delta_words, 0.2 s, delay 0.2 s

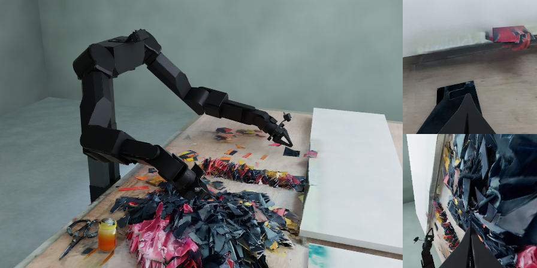R 25 687 1334, 68 67 28, -62 74 -26, 1. L 391 765 1961, 72 58 -38, -46 -1 -89, 0. Camera 812, 0 34 94, 100 0 0

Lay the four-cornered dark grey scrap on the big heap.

R left 12 down 10 near 35 cw 2 tipleft 1 close 1 L right 8 down 13 away 2 tipaway 1 ccw 2 tipleft 1
